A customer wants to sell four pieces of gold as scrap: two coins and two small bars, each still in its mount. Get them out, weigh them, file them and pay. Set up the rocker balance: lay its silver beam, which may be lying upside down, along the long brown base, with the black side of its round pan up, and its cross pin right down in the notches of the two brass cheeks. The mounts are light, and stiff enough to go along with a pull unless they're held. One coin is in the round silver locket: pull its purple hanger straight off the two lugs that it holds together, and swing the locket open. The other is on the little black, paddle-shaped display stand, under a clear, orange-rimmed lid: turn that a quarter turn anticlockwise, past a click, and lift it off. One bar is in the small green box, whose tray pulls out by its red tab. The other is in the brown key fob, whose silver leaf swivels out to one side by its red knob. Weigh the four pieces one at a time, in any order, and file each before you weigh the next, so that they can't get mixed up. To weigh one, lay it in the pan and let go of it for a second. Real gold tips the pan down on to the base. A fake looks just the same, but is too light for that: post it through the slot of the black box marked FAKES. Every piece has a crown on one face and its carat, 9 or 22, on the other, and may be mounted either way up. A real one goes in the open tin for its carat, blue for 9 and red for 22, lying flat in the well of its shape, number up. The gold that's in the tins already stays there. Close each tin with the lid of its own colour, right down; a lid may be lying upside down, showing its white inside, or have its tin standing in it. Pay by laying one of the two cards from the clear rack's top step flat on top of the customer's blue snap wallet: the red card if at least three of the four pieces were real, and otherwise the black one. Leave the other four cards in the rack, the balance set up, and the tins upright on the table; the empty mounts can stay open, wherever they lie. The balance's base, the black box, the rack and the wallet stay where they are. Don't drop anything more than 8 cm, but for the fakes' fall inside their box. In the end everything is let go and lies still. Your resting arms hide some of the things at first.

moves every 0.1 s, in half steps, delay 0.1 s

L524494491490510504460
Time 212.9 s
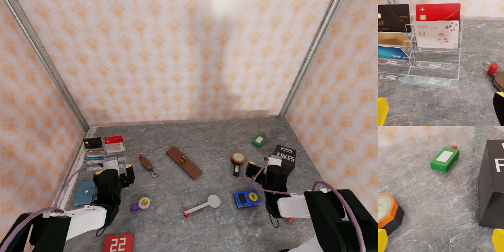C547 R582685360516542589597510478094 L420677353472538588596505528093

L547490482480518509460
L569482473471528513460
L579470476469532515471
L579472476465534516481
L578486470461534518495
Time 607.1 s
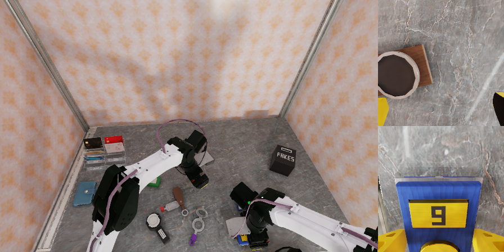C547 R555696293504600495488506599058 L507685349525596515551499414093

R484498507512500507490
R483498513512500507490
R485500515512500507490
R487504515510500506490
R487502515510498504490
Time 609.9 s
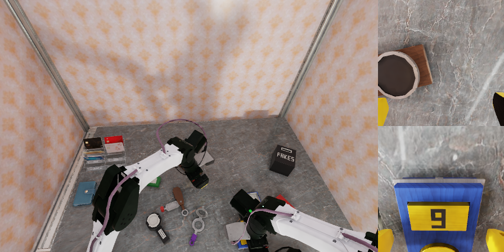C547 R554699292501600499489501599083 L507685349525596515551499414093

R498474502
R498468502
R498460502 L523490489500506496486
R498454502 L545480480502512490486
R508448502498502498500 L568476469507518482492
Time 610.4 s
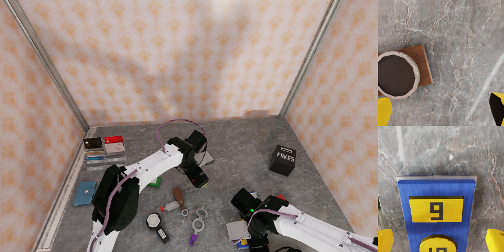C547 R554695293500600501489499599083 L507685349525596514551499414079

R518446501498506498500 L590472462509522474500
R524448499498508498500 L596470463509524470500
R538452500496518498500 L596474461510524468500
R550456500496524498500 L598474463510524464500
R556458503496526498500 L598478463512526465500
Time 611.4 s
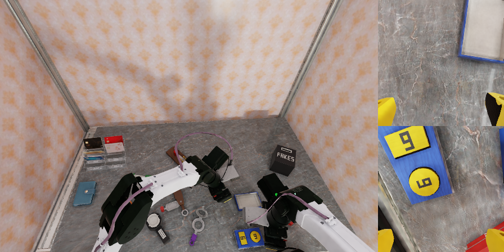C547 R570683296501600501523499597083 L538686335552584513527498404079

R550458500498522500500 L582520470507522470500
R550458500498520502500 L571530473505520476500
R548460498496520502500 L561530477505518478500
R550462500496522502500 L555526479505516480500
R540466500496516502500 L547524478503516482500
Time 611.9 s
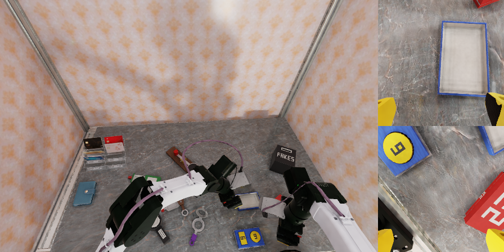C547 R582677298501600502545497589083 L548690331562577512519500402079

R530472497494512502500 L541520480503514484500
R526474499496510504500 L533518482503512486500
R522476499496510504500 L529516483501512488500
R516480499496506504500 L527514483500512490500
R512480499496506504500 L523512485500510490500
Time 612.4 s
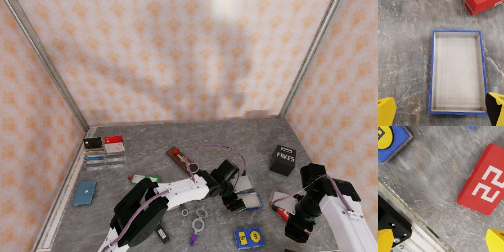C547 R589675298502600501553498585083 L552693330566575511516500401079

R510480498496506504500 L521508485500510492500
R512480501496506504500 L519504487500508492500
R514480501496506504500 L517506485500508492500
R508482500498504504500 L517506487498508492500
R504484498 L513508487498508494500
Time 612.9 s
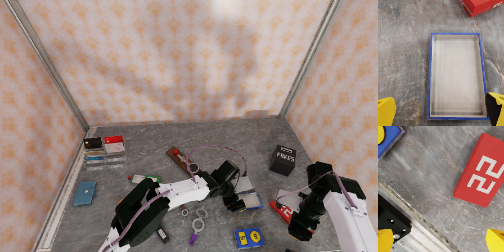C547 R591673299502600501558498582083 L553693329568573510514500401079

R498486498 L508508490498506496500
R498486498 L502504494
R498486498 L500502498
R498486498
R498490498
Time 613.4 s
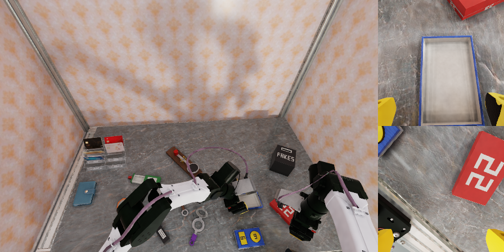C547 R592672299501600501558498582083 L555694328569572508512499401079

R496496498
R496498496
R498498498
hold
hold
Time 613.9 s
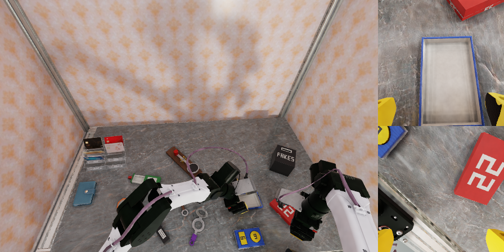C547 R591672298500600500557500582083 L555694328569572508512499401079

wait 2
L504504498
L510510492
L514514491
L519516489
L522516495
L522510503
L522502509504494496500
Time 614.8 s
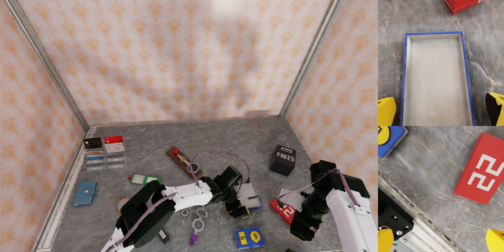C547 R591672298500600500557500582083 L556699324568573505509498400079

L523492515504494494500
L527486519506494494500
L525488519506494494500
L525490519504494496500
L523494517504494496500
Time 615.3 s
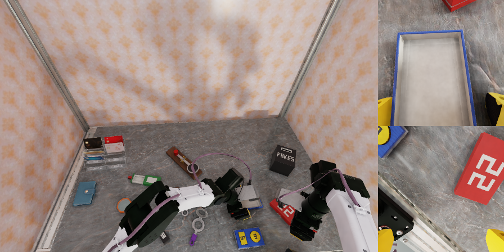C547 R591672298500600500557500582083 L558701324569572505508499400079

L519494515504492498500
L513494513502492498500
L511494513502492500500
L509494512502492500500
L509494514502492500500
L509494514502492500500
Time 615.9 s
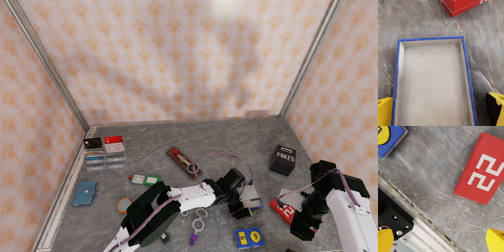C547 R591672298500600500557500582083 L560701324570572505509499400079

L507494512502494500500
L504494508
L500494506
L500496502
L500496500
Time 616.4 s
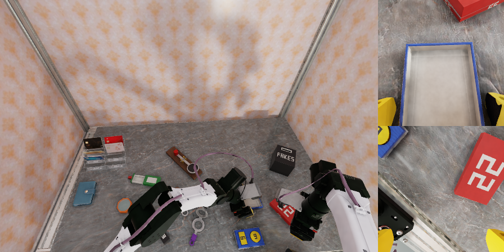C547 R591672298500600500557500582083 L561700326570571508512500401079

hold
hold
hold
hold
hold
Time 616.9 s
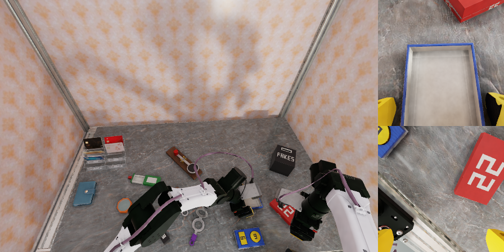C547 R591672298500600500557500582083 L561700326569572508512500401079

hold
L500498500500500500480
L500498500500500500480
L500496500500500500489
L500496500500500498495
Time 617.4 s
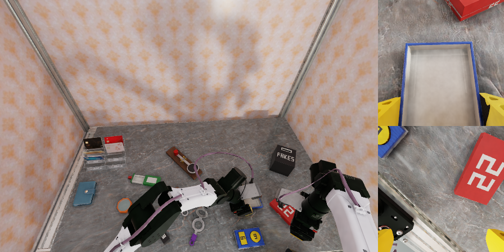C547 R591672298500600500557500582083 L561700326569572508512500401064

L500498500500500498495
L500498500500500498495
L500498500500500498505
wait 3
R484486509512496501500 L500492500
R467472516526490501500 L500484500
R451458524540486502500 L500476500
R441452529548486502500 L500468500
R438454531548488506500 L500458500
R438458533548490508500 L500450500
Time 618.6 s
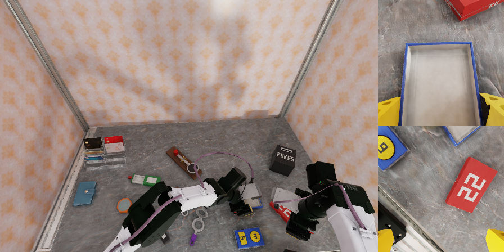C547 R583665301500598521547481586083 L561700326569572508512500401064

R440460537548492508500 L496434506494498496500
R440462539550490508500 L489418514488496493500
R442466539550492508500 L485412523477490485500
R448470540550496506500 L482406533465486476500
R450476542548498504500 L476408541457482472500
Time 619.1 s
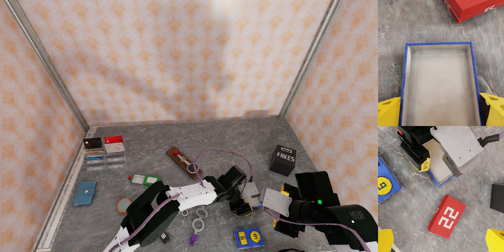C547 R569656304489586550535456583083 L559697327570571504515490402064

R454474546550500504500 L476412541453482472500
R456472550552502506500 L479412529451482470500
R457466552556504507500 L485410519449484470500
R455464554558504509500 L487404513449484468500
R453460556560504511500 L487402513449484468500
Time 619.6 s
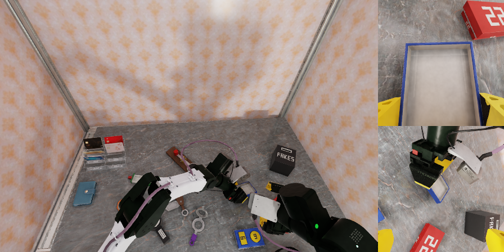C547 R558652308480570568524436573083 L554691334577563495528459413064

R453458556561504513500 L485402511451484470500
R449454554563502515500 L484406509449486472500
R447452552563500515500 L484408505449486472500
R448450550563498515500 L482410505447488473500
R452450544559498515500 L480408501447488475500
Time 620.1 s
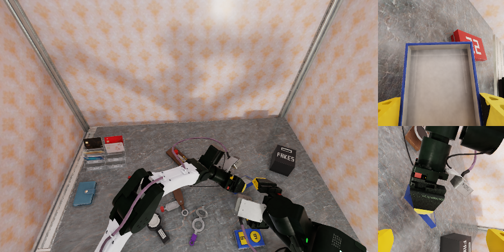C547 R547650314472547584520418553083 L551682336585551488532431435064

R456450538553498515500 L480404501447490475500
R471452529541500514500 L480402497447490475500
R485456521529504513500 L482400495447492477500
R493468516519504513500 L482402493447494479500
R498480510514504511500 L480402491447496481500
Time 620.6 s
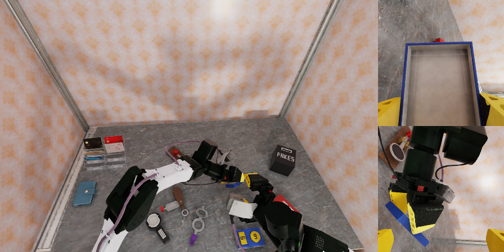C547 R542645318468530590521410537083 L549674337590539482531411466064

R498488508510504508500 L481404487447496483500
R500492508510504506500 L481406483445496485500
R500492506508504506500 L483406479445498487500
R500490504506504506500 L485406477446500489500
R500488504506504506500 L487408475450500490500
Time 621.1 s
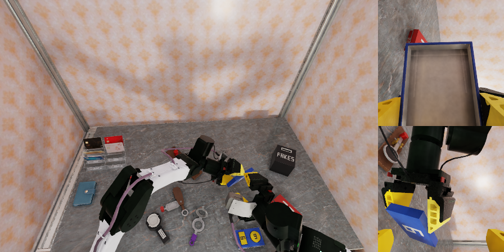C547 R542645319469526591523409534083 L548664334593528475529404501064

R500492502 L487416477458500492500
L489424477464502492500
L491432482474502493500
L491440480480504493500
L491444480484504493500
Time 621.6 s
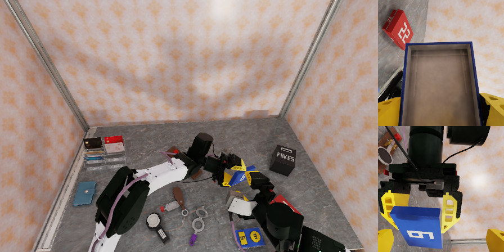C547 R542643320469523592526409532083 L548658332594522472529408525064

L491444478486504493500
L493442478488504493500
L493442476488506493500
L495446478494506492500
L495452478498506492500
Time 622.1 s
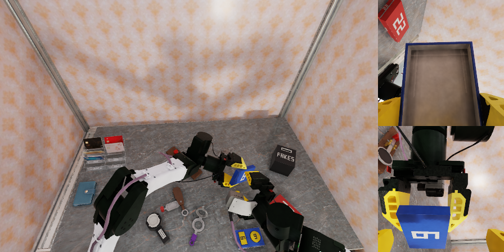C547 R542643320469523592526409532083 L548655331594520471530411536064

L493456480502506490500
L493458482504506490500
L493458484506506490500
L493458484508506490500
L495462486506506492500
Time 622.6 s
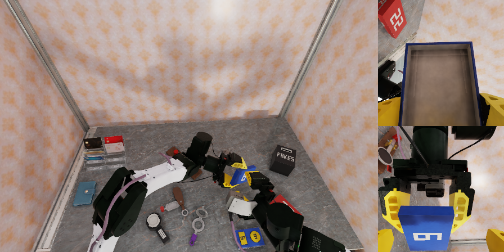C547 R542643320469523592526409532083 L548653330594518470528411536064

L496476490504504494500
L498494494
L500508500
L500510500
L500508502
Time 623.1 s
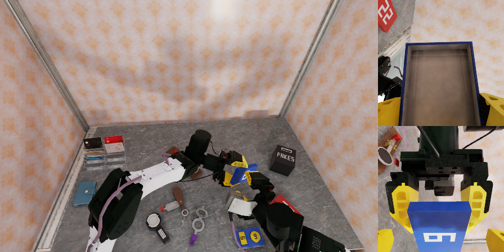C547 R542643320469523592526409532083 L547648328594516469526410534064

L500508502
L500506502
L500506502
L502506502
L502506502
L500506502
R498504510498496502500 L502506502
R499506520498494504500 L502506502
R497504518500494504500 L500506502
R491498520502494504500 L500506502
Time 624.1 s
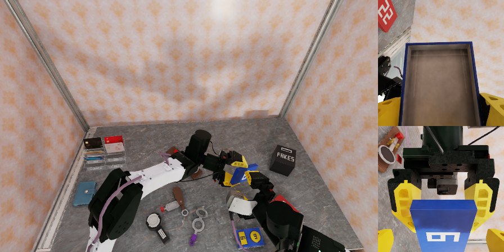C547 R544646321471526592526410534083 L547648328594516469526410534064

R481492519504490504500 L500506502
R485490521506492504500 L500506502
R487492523506494502500 L500506502
R485490521506494502500 L500506502
R485486519506496502500 L500506502
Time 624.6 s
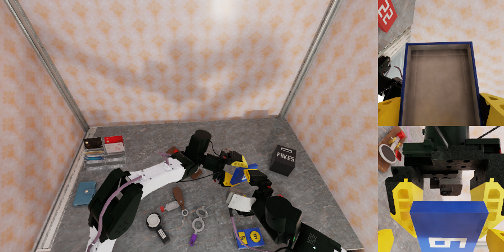C547 R542647324468527591525410536083 L547648328594516469526410534064

R487486519506496502500 L500506502
R489484519508498504500 L500506502
R491484516508498502500 L500506502
R493484512508498502500 L502504502
R496484510506498502500 L502506502
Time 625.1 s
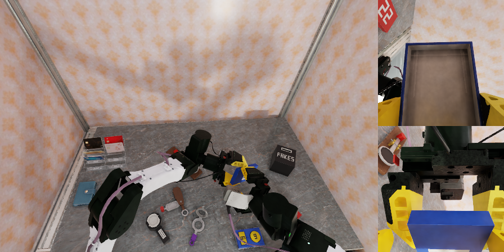C547 R541648325467526591525410536083 L547648328594516469526410534064

R496486510506498502500 L500504502
R496486510506498502500 L500504502
R496488508 L500504502
R496490504 L502504502
R498494502 L502504502
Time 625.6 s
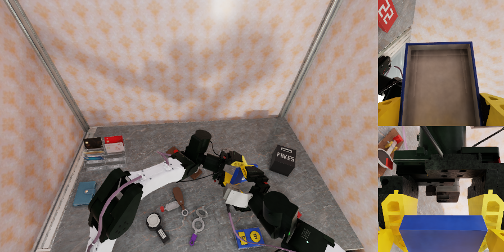C547 R540646326466524591526410534083 L547649328594516469526410534064

hold
hold
hold
hold
hold
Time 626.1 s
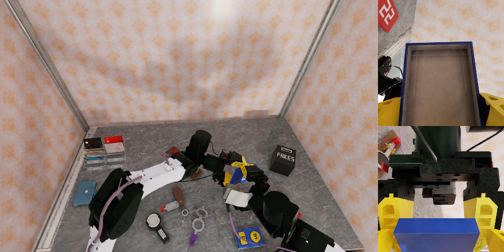C547 R540646326465523591526409533083 L547649328594516469527410534064

hold
hold
R502500500500502500475
R502500500500502500475
R502500500500502500487
R502496500500502500495
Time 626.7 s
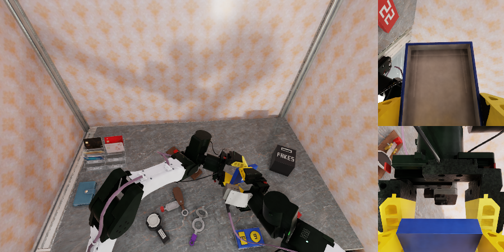C547 R540646326465524591526409534064 L547649329594516469527410534064

R502496500500502500495
R502496500500502500495
R502496500500502500505
hold
R502498502
R504498502
R504498502
R502498502
R502498502
R504496502
R504496502
R502496500
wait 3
L500498498502502500515
L498500498502502500515
L484498503500502500510
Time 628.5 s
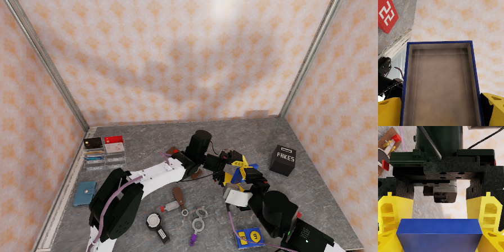C547 R541646327469524592526409533064 L547649329594516469527410534078

R492500498500494502500 L470496509
R497504480494494500500 L447492519
R502508462490494498500 L427488529
R502522454479494489500 L418486548498496500500
R508532456471498485500 L421482556500492498500
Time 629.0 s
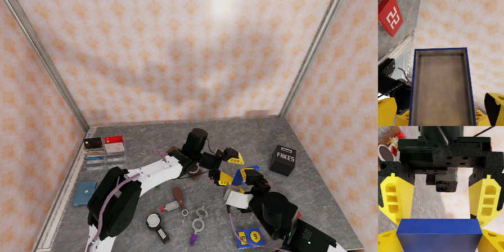C547 R541646323467528590524410537064 L541651335594518472527410535078

R512540469471500483500 L438478543500494496500
R514558469465502476500 L450474540502496496500
R514574465457500472500 L456474542502496494500
R512576459451500470500 L462474542502496494500
R514576457451500470500 L466482540500496494500
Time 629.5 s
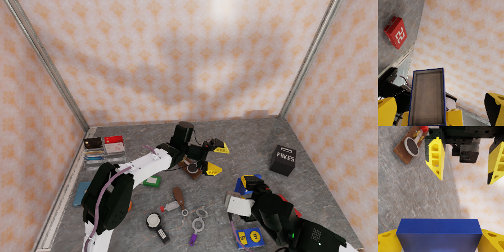C547 R542652318472549583514417554064 L532650346596518480524410536078

R514578451449500470500 L477492523
R514580449449500470500 L486500509
R515578447447500469500 L490500500496504498500
R515576445447498471500 L490498500496504498500
R515574443445498471500 L490496500
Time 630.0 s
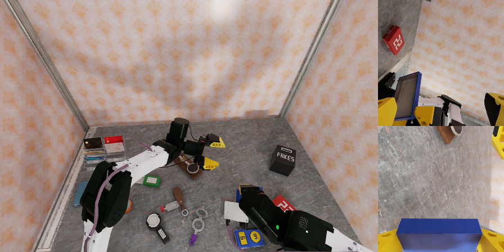C547 R544663312485573566502433575064 L530649349597518482523409536078

R515572439445498471500 L490496500
R515570437445496471500 L490496500
R517570435443496471500 L492498502
R519568433443498471500 L494500502
R519566433443498471500
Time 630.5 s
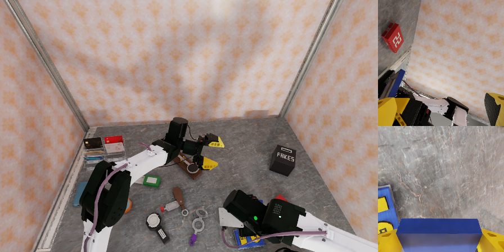C547 R544675305499591542493458590064 L529649349597516480522409536078

R521564433443500471500
R525560433445500471500
R525544443455500478500
R525538447459500480500
R524532449461500482500
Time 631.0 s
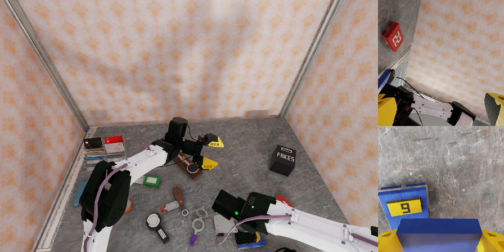C547 R544684299511597521489480597064 L529648349597516480522410536078

R526532451461500480500
R528528453463500480500
R528520457469500482500
R528520459473498487500
R530520461477498489500
